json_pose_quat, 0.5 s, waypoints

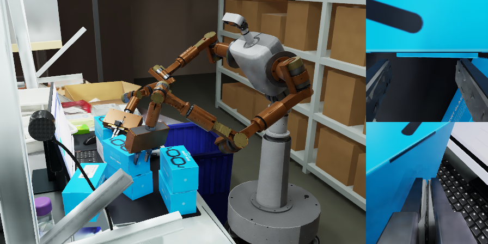R 756 184 655, 57 67 -47, 81 -56 17, 0. L 686 402 652, 18 -28 -94, -93 -35 -7, 40. Camera 979 1677 1279, -32 -88 -34, -94 34 0
{"right": {"position": [0.756, 0.184, 0.655], "rotation": [0.169, -0.740, -0.436, -0.484], "gripper": 0.000}, "left": {"position": [0.686, 0.402, 0.652], "rotation": [0.067, 0.808, -0.564, 0.156], "gripper": 0.040}}

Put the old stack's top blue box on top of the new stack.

{"right": {"position": [0.755, 0.185, 0.675], "rotation": [0.177, -0.737, -0.438, -0.483]}, "left": {"position": [0.688, 0.400, 0.671], "rotation": [0.072, 0.803, -0.568, 0.166]}}
